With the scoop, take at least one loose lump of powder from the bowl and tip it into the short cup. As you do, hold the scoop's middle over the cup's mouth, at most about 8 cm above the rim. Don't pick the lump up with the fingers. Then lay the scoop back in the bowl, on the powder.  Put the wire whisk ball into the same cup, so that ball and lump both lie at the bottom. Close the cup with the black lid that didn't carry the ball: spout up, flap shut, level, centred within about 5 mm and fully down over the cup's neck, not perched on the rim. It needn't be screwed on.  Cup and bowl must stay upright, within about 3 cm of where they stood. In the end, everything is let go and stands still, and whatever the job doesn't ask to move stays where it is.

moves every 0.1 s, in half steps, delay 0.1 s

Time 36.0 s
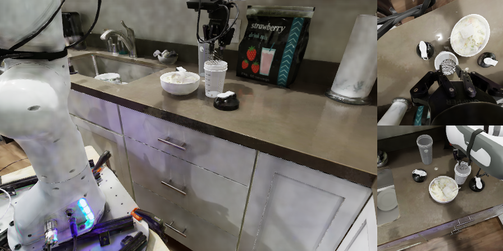C531 R526550461497600499439499579046e452467370

R504552500501500493490
R506538499501500493490
R507534501501500493490
R509532500501502493490
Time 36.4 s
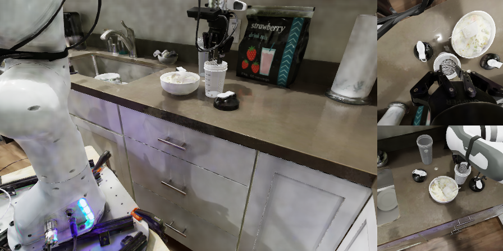C531 R526556461496600499438498579046e453467370

R509532500501502490490
R509526500501502490490
R508526498500500491490
R508524498500500491490
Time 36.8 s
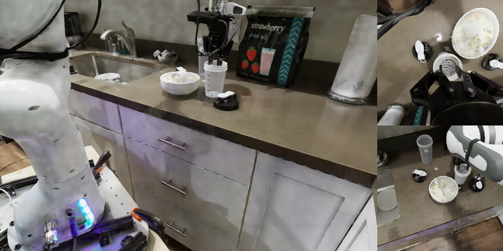C531 R526559461496600500439498579046e453467370

R509528500500500491490
R509530500500500491490
R509524500500502491490
R509518500500502491490
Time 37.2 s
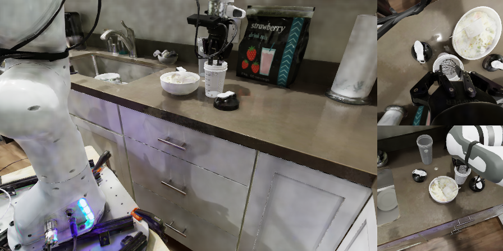C531 R526561461496600500438497579046e454468370

R509512500500502491490
R509510500500502491490
R509510500500502491490
R506508499500502491490
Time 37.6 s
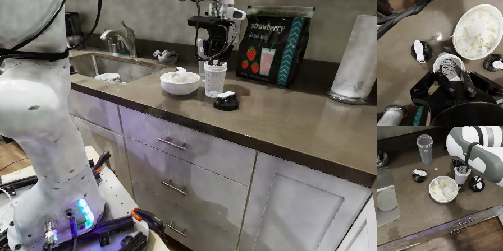C531 R527562461497600500438498579046e454468370

R502506499499502494490
hold
R496498497
R498494496
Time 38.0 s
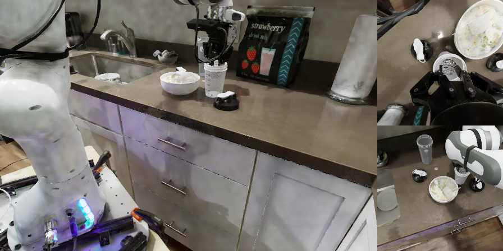C531 R527564461499600500439500579046e454468371

R500494496
R500494496
R498496496
hold
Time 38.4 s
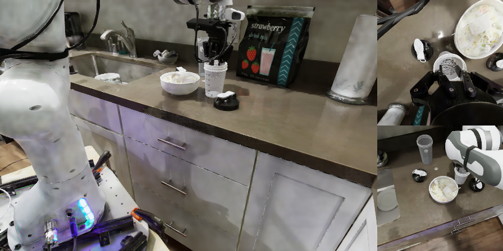C531 R527563461500600500439500579046e453468370

hold
hold
hold
hold
R500500500501500502514
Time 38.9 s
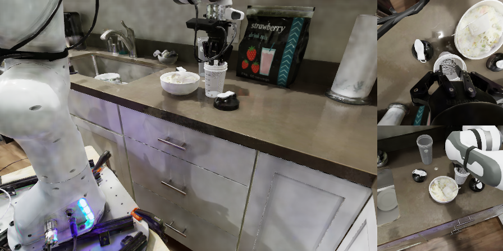C531 R527563460500600500439500579046e453467370

R500500500501500502505
R500500500501500502505
hold
hold
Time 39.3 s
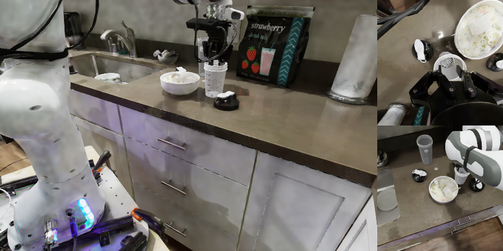C531 R527563460500600500439500579050e453467370

hold
hold
hold
hold
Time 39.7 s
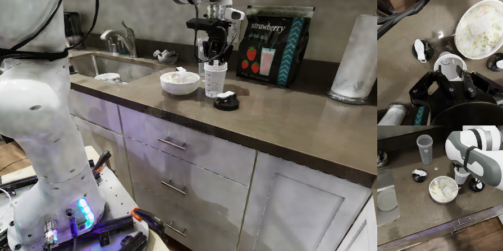C531 R527563460500600500439500579050e453467370

hold
hold
R500486500
R500470500
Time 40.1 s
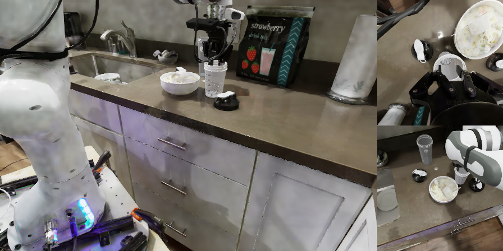C531 R527563461500600500439500579050e453467370

R500456500
R499444498
R498432496
R498424496
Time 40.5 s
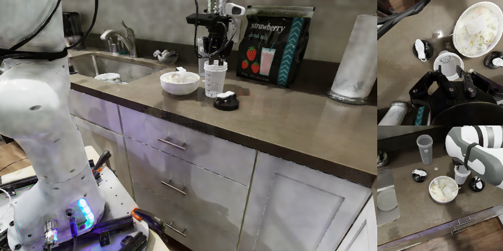C531 R527559461500600501440499580050e452467370

R498416483500496500500
R496412472501496497500
R493432442503494494500
R492452418506492490500
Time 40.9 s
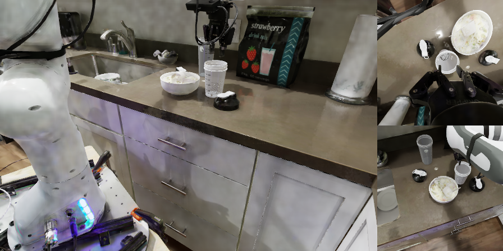C531 R527546459502600503440499580050e446465367

R487474402508492489500
R492500393511492483500
R499518394515492478500
R502528399514492476500
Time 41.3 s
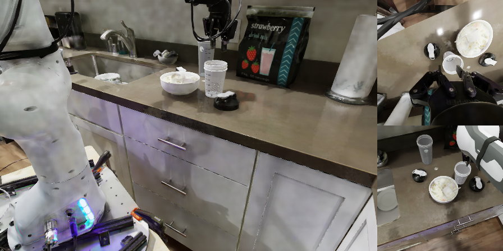C531 R528543447506599508437498578050e435461361

R513548420514492476500
R523564442513492477500
R530572463514492479500
R524558478510492485500
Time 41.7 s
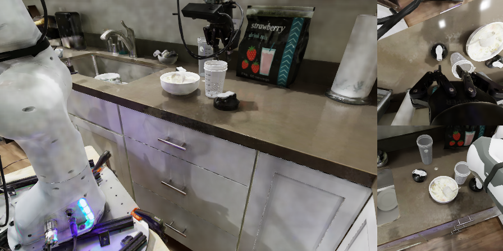C531 R530549437515598515436498576050e426460357

R523550488507492487500
R523540496505494488500
R524536503506494490500
R523534505505494493500
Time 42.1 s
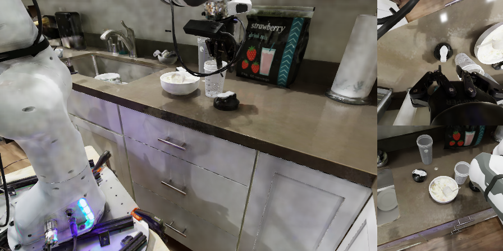C531 R534557434521596519435499576050e427460357

R522532506505494493500
R523530508503494494500
R521528509503494494500
R519526510503494496500
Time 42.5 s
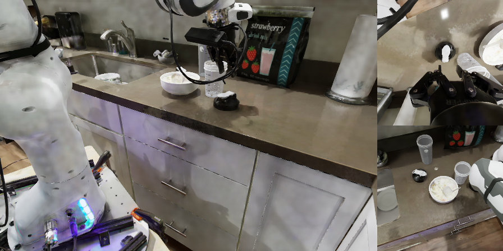C531 R535560434523595521434499575050e428460357

R518524508503494496500
R518522508503494496500
R515518510503494496500
R512512509503494496500
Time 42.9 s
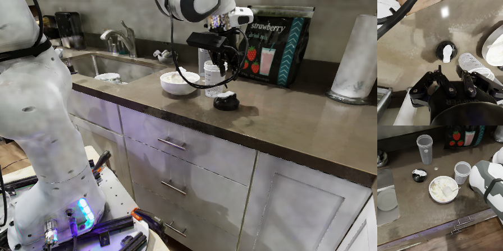C531 R537563434524595522434499575050e430460358

R510510510501494497500
R508506510501494497500
R508506510
R508506510
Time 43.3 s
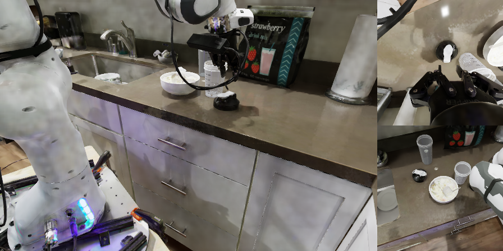C531 R537563434524594523433499575050e430460358

R507506508
R504506507
R503504505
R501500506
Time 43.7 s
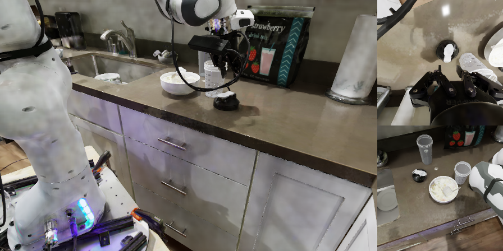C531 R538564435525594523432500573050e431460358

R500498504
R500496504
R500496504
R500496504
R499498503
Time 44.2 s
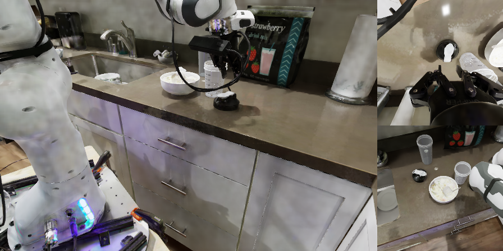C531 R539564435525594523432500573050e432460358

hold
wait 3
R506526506500502500500
R512544509502504499500
R516550512
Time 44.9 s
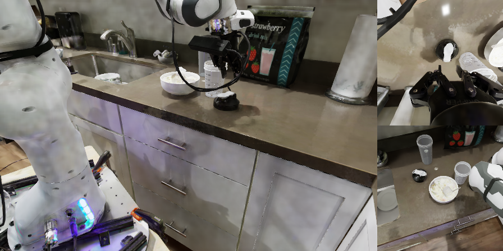C531 R539565436525594524431500573050e432460359

R517554511501506497500
R516550509501506497500
R515542507500506496500
R514530504498506496500
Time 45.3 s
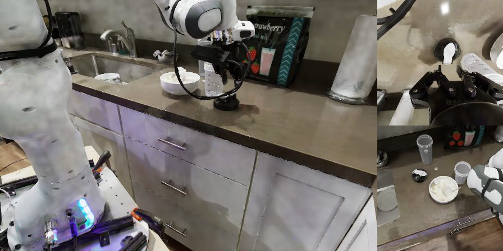C531 R540572438525594525432499573050e438461361

R512524500498506496500
R510520501
R511518503
R511518503
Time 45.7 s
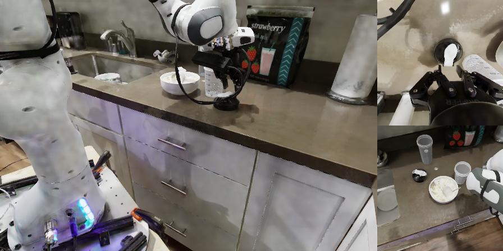C531 R541576439525594524432499574050e442462362

R511518503
R513516502
R510512501
R510506501
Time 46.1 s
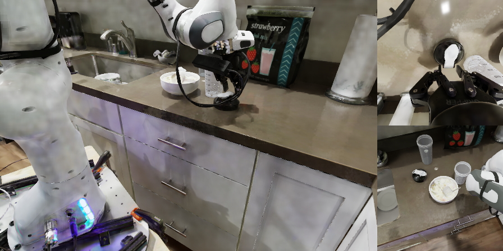C531 R542579439525594524432499574050e444463362

R509502500
R508500498
R505498497
R505500497
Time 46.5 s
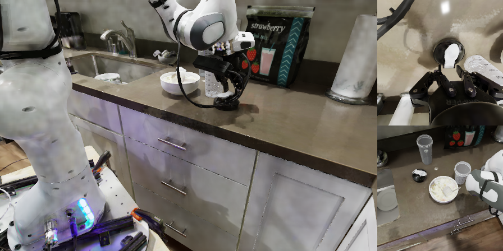C531 R542579439525594524432499574050e445463363

R505500497
R503500496
hold
hold
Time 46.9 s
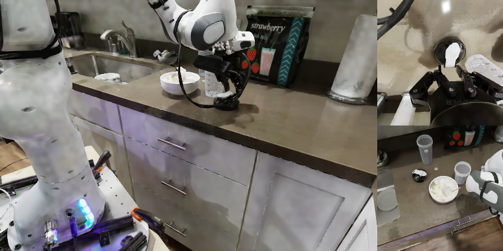C531 R543579439527593524434500575050e445463363

hold
hold
R497502499500498500460
R497502499500498500460
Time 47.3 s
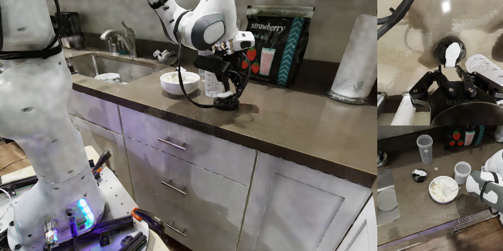C531 R543579439527593523434500575049e445463363

R499502498500498500460
R499502498500498500464
R499502498500500500465
R499502498500500500465
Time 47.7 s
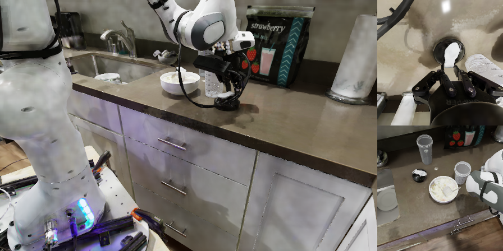C531 R543579439527593524434500575036e445463363

R499502498500500500465
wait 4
R494474494
R492446489501504502490
R481422483505518502490
R470404478511530503490
R460402476514542504490
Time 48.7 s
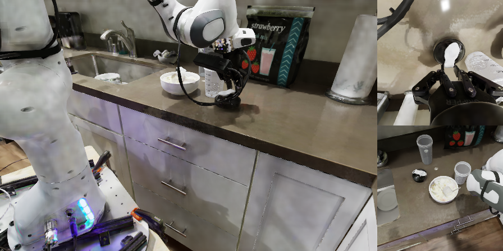C531 R544575439528593525437499577036e442462362

R450410475515548506490
R446422477517552507490
R445428478517552507490
R446432477517554507490
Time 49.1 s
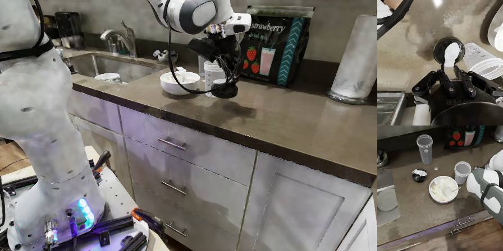C531 R540564437533591526455491589036e431460359

R448432476517554507490
R451432477517554507490
R451432477517554507490
R452432479517554507490
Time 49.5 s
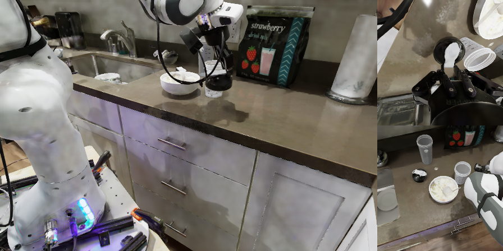C531 R535557435538589525478482596036e420460356

R452432479517556507490
R454436482518556508490
R456440486520554507490
R468456495518550508490
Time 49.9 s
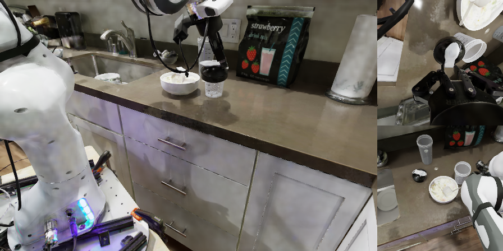C531 R530549433542588523503473596036e410461355

R477468504516544509490
R483480511516540509490
R488484511511528508490
R489484508508518507490
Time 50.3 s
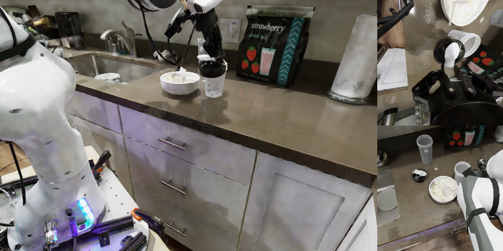C531 R528547433544587521525465591036e404463356

R490482508505510504490
R490480508505508504490
R490480508502506504490
R490480508502504504490
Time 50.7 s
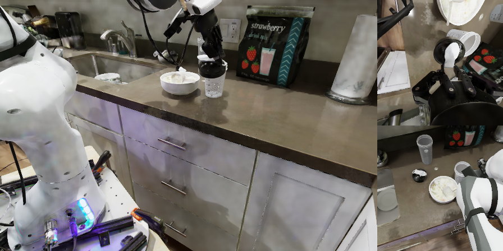C531 R528547433544587521527465589036e404463357

R490480508
R493484504
R496492502
hold
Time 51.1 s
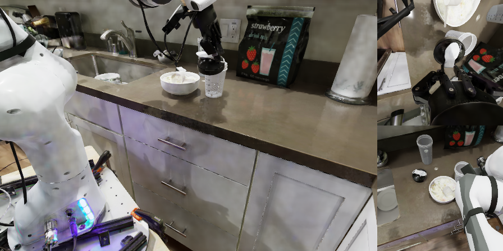C531 R527544434544587521529464589036e402463357

hold
R502504499
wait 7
R505502518
R512502534
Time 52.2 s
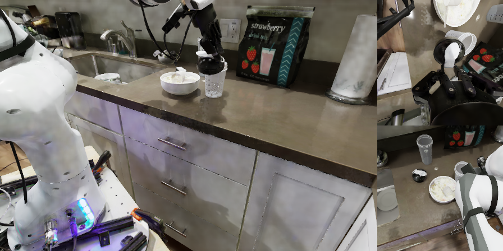C531 R527544434544588521529464589036e402463357

R518500549
R524498560
R529498562
R532498562
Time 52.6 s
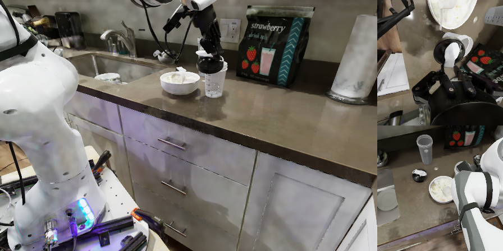C531 R527545439543588521529465589036e406463359

R532498558
R529498553
R524496544
R522496536
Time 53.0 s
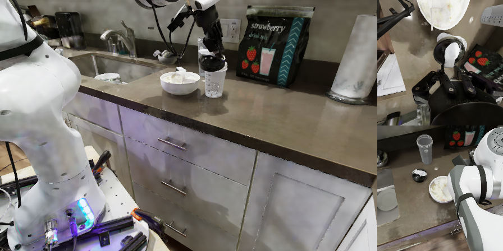C531 R530545447542588520529465589036e412462362

R520494532
R518494529
R518494529
R517496527
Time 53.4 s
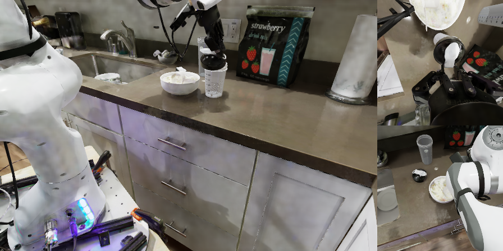C531 R531545450542588521530465589036e416461363

R516498525496500497490
R515500524495500498490
R514502522489502501490
R511502519486502503490
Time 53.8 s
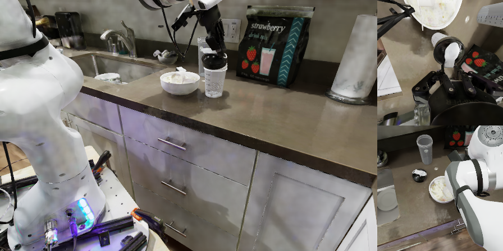C531 R532546453543588519529466589036e419461364

R511502519484500504490
R511502519482500505490
R511504517484500504490
R511506519485500506490
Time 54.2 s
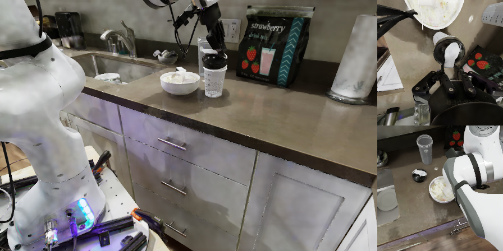C531 R533546455541590512530474592036e424461365

R511508519485500506490
R510510522485500506490
R508512523485500506490
R509512525488500507490
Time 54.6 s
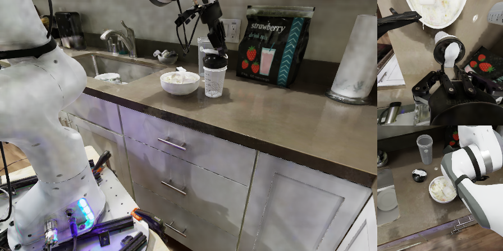C531 R534546456540592504531482594036e430461366

R511512524488500507490
R510514522488500507490
R509518520486500508490
R506522519486500508490
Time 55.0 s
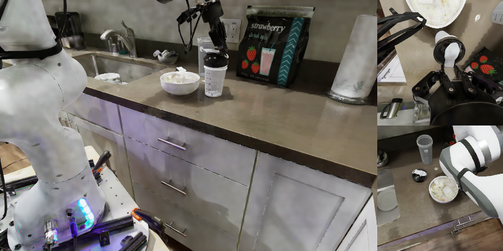C531 R535546458538593498531489594036e439462365

R503524519486500508490
R501528518483500507490
R498532513488500507490
R497538506489498506490
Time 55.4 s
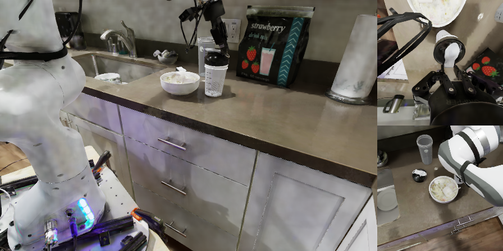C531 R536546460536593492532496595036e447464365

R495538503494498506490
R496532502495498503490
R500518504
R500508504
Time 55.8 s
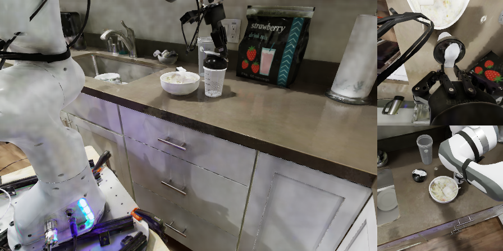C531 R535550460532594490532499595036e451466366

R498506505
R498506505
R499506503
R501506502
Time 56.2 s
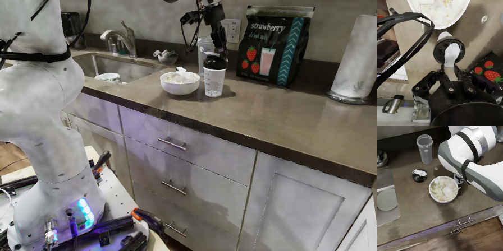C531 R535550460534594490531499595036e452466366

R501506502
R501506502
R500504500
R500504500
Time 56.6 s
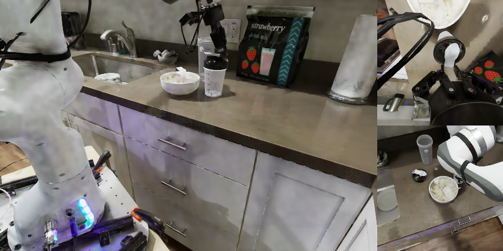C531 R535550460534593489531500595036e452466366

R498504501
R498504501
R498504501
R498504501
R498504501
R498504501500500500520
R498504501500500500520
R498504501500500500520
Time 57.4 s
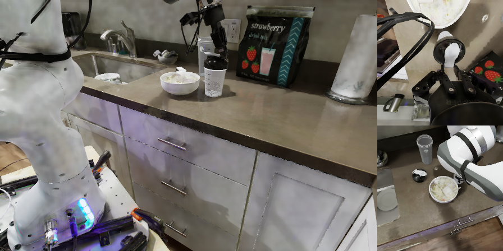C531 R535550460534593489531500595039e452466366

R500500500500500500512
R503490496
R504484495
R504484495
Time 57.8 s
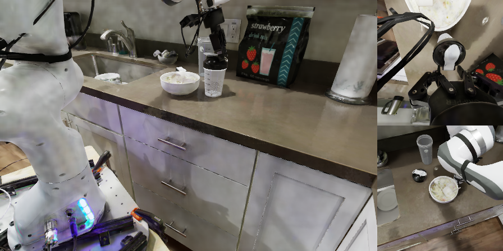C531 R535553461532594489531500595056e454467366

R504484495
R504486495
R502490495
R502494495
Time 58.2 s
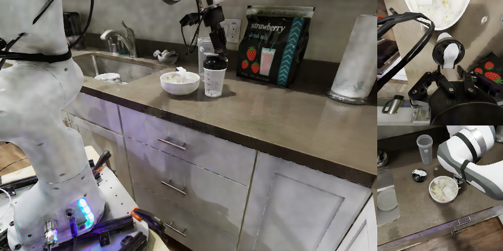C531 R535551461534594489531500595056e453466366

R502498495
R492480498
R483460502
R471438497
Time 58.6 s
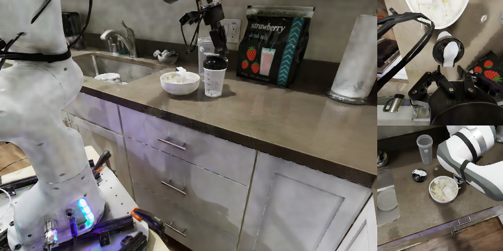C531 R535549461535593489531499595056e451466366

R459422493
R447418465
R440420440
R454446441
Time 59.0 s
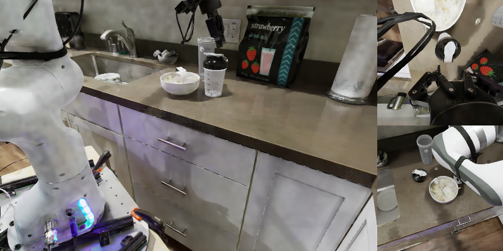C531 R531539460534594490532498595056e443464366

R470472450
R483496468
R490510482
R497514490
